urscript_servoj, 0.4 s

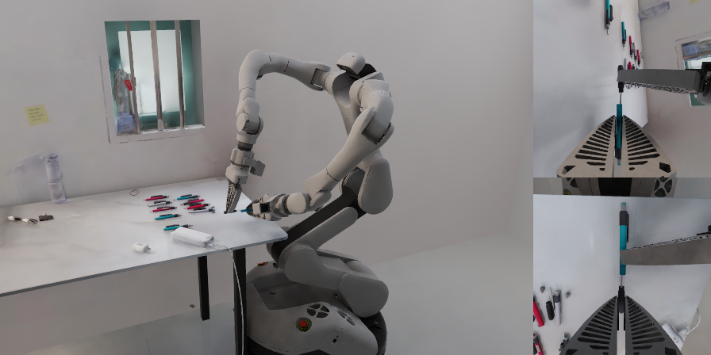R joints 40 -10 -127 -95 -6 9 51, 518 38 62, 27 3 -96, -9 100 0, 9. L joints -26 65 150 -108 -137 6 -31, 440 45 48, 32 -86 -39, -2 -42 91, 9. Camera 975 1682 810, -32 -88 -34, -94 35 0
servoj([0.6937, -0.1775, -2.2248, -1.6573, -0.1043, 0.1639, 0.8870]) # right
rq_move(236) # right
servoj([-0.4452, 1.1386, 2.6104, -1.8899, -2.3913, 0.1089, -0.5438]) # left
rq_move(237) # left

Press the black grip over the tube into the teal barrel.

servoj([0.6879, -0.1708, -2.2248, -1.6548, -0.1033, 0.1570, 0.8875]) # right
rq_move(255) # right
servoj([-0.4461, 1.1357, 2.6104, -1.8879, -2.3934, 0.1122, -0.5438]) # left
rq_move(255) # left
